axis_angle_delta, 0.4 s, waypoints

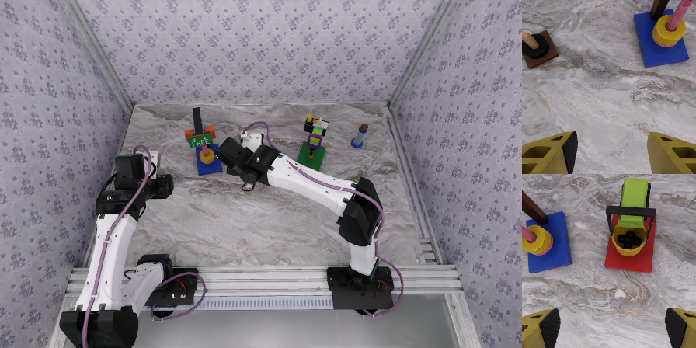R 314 42 198, 63 8 -77, -1 -99 -11, 70. L 249 311 199, 64 2 -77, 2 -100 0, 47. Camera -169 -1 957, 50 0 -86, 0 -100 -1

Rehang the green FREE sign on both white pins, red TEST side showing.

right position: -0.5 2.4 2.2; rotation: 0.83 -0.54 -0.16 11.6; gripper: 7.0
left gripper: 4.7
